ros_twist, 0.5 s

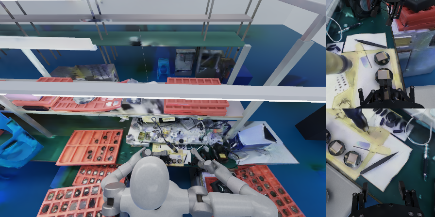R 335 -289 73, 44 37 -82, 63 -78 -1, 59. L 344 -91 49, -2 -87 -50, -100 3 0, 7. Camera -56 -49 1276, 65 3 -76, 3 -100 -1

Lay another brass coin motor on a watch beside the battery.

right_twist: {linear: {x: 0.000, y: 0.000, z: 0.000}, angular: {x: 0.00, y: 0.00, z: 0.00}}
right_gripper: {position: 0.060}
left_twist: {linear: {x: 0.001, y: -0.033, z: -0.032}, angular: {x: 0.00, y: 0.00, z: 0.00}}
left_gripper: {position: 0.000}
